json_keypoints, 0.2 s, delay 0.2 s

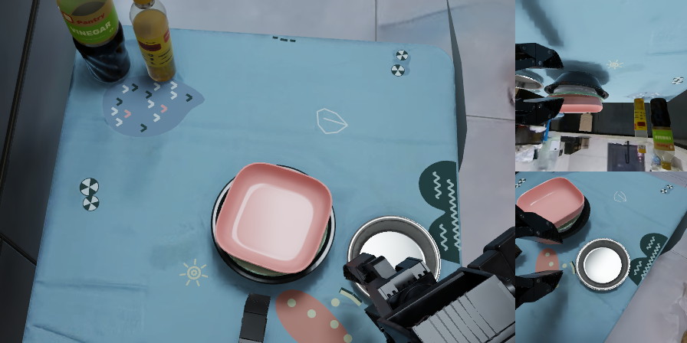R 327 -135 97, 30 20 -93, -75 -55 -36, 15. L 298 -10 60, 92 -10 -37, 37 -4 93, 14. Camera 152 -21 924, 35 2 -93, 7 -100 0
{"right": {"points": [290.7, -159.5, 208.9, 340.2, -125.6, 103.5, 313.9, -144.8, 90.7]}, "left": {"points": [187.0, 2.1, 105.0, 303.9, -11.0, 76.0, 291.5, -9.7, 44.7]}}

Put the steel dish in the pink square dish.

{"right": {"points": [278.2, -207.4, 190.9, 334.4, -172.1, 89.4, 306.8, -190.2, 74.3]}, "left": {"points": [186.8, 2.0, 104.8, 303.9, -11.2, 76.2, 291.1, -9.9, 44.2]}}
